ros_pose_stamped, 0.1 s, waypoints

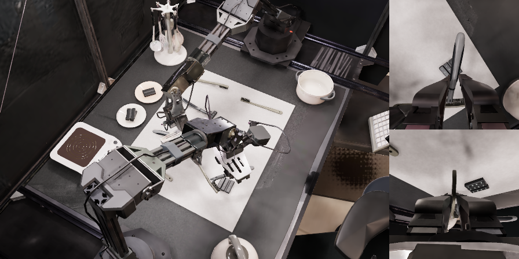R -10 136 68, -55 33 -77, -53 -85 2, 3. L -106 129 83, -12 -5 -99, -81 58 7, 11. Camera -244 589 989, 27 -49 -83, -88 -48 0
right_pose: {position: {x: -0.0099, y: 0.1358, z: 0.0683}, orientation: {x: -0.903, y: 0.264, z: 0.327, w: 0.086}}
right_gripper: {position: 0.0034}
left_pose: {position: {x: -0.1062, y: 0.1288, z: 0.0828}, orientation: {x: 0.458, y: -0.886, z: -0.005, w: 0.064}}
left_gripper: {position: 0.0110}

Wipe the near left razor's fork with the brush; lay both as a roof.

right_pose: {position: {x: -0.0066, y: 0.1443, z: 0.0699}, orientation: {x: -0.903, y: 0.263, z: 0.328, w: 0.088}}
right_gripper: {position: 0.0000}
left_pose: {position: {x: -0.1070, y: 0.1216, z: 0.0838}, orientation: {x: 0.458, y: -0.887, z: 0.004, w: 0.066}}
left_gripper: {position: 0.0000}
